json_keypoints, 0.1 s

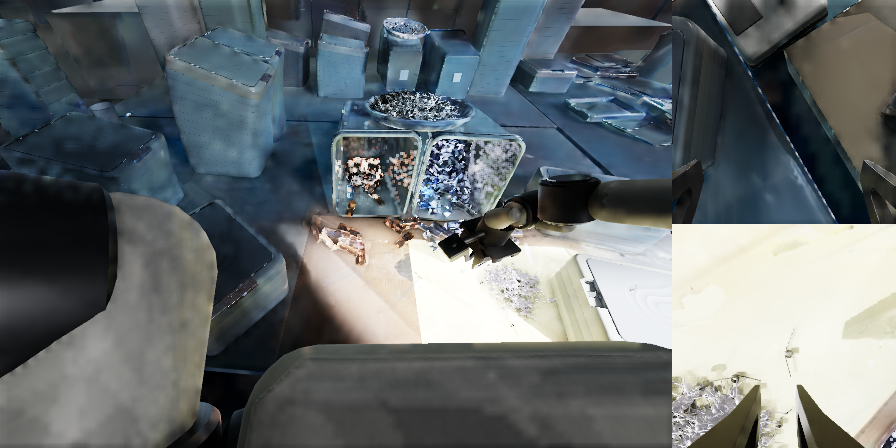R 390 -247 51, -1 0 -100, 95 32 0, 19. L 194 480 302, -21 -31 -93, -82 58 0, 89. Base. Camera 64 61 531, 68 0 -73, -1 -100 -1
{"right": {"points": [390.8, -247.1, 170.7, 371.4, -253.1, 50.8, 408.7, -240.3, 50.6]}, "left": {"points": [219.0, 516.5, 413.0, 149.1, 511.2, 301.3, 238.5, 448.4, 301.7]}, "base": [0.0, 0.0, 0.000]}

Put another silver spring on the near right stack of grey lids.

{"right": {"points": [391.6, -244.1, 168.1, 371.7, -250.3, 48.2, 410.2, -237.2, 48.1]}, "left": {"points": [219.0, 516.6, 412.9, 149.2, 511.2, 301.2, 238.6, 448.4, 301.7]}, "base": [0.0, 0.1, 0.000]}
